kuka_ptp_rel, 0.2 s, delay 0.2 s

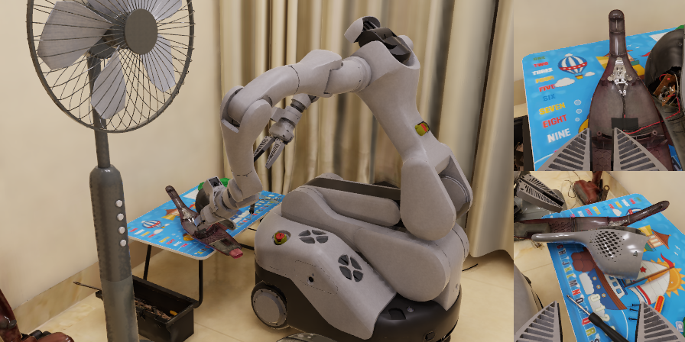R joints 15 -79 -83 -126 55 -33 28, 457 -74 198, 21 64 -74, 95 -30 0, 79. L joints -53 84 173 -118 -69 -27 22, 448 285 83, 74 -26 -61, -29 -95 5, 21. Camera -689 1515 875, 56 -76 -34, -81 -59 0

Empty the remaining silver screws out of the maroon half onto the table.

R: GRIP(80.5)
L: PTP_REL {A1 6.66, A2 -4.25, A3 -3.65, A4 3.73, A5 -3.46, A6 -4.70, A7 -1.40}
L: GRIP(22.3)
